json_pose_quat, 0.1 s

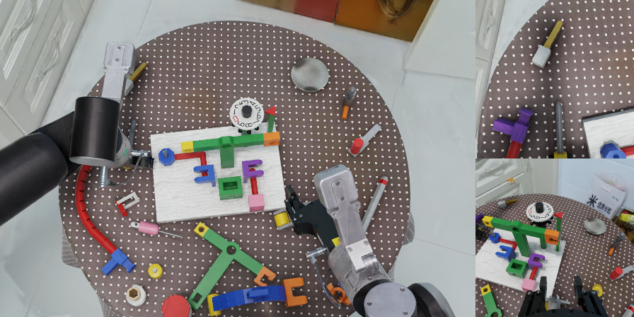R 394 -91 146, 77 36 -53, 43 -90 2, 36. L 460 201 17, 17 0 -99, -1 -100 -1, 16. Camera 123 -6 1075, 32 2 -95, 6 -100 0
{"right": {"position": [0.394, -0.091, 0.146], "rotation": [0.098, -0.851, -0.198, -0.476], "gripper": 0.036}, "left": {"position": [0.460, 0.201, 0.017], "rotation": [0.003, -0.996, 0.003, -0.086], "gripper": 0.016}}

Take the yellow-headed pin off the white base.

{"right": {"position": [0.398, -0.067, 0.137], "rotation": [0.094, -0.854, -0.176, -0.481]}, "left": {"position": [0.461, 0.201, 0.018], "rotation": [0.002, -0.996, 0.004, -0.086], "gripper": 0.000}}
